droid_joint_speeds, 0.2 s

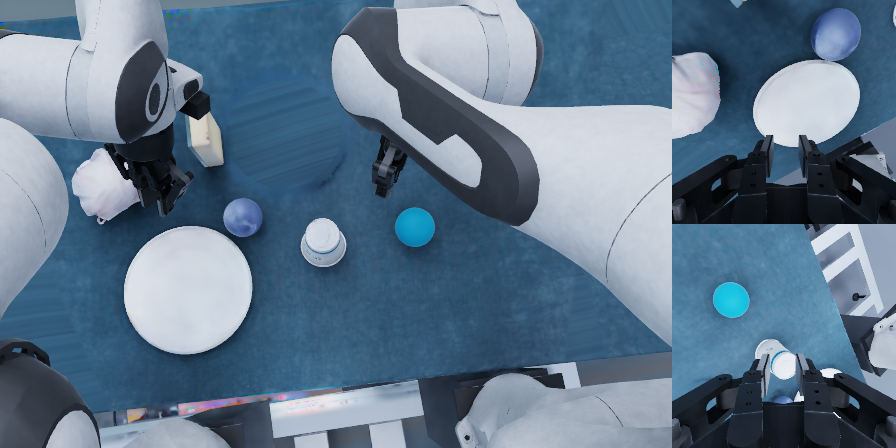R joints 6 -10 9 -139 19 108 83, 349 -93 235, -38 19 -90, -75 50 43, 24. L joints 35 5 -42 -133 9 110 -18, 388 225 165, -43 16 -89, -62 -77 16, 24. Camera 125 10 994, 22 -3 -97, -15 -99 0

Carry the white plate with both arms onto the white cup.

[0.07, 0.14, 0.08, 0.08, 0.13, 0.02, 0.25, 0.72, 0.11, -0.20, 0.13, -0.19, -0.32, 0.08, 0.20, 0.72]
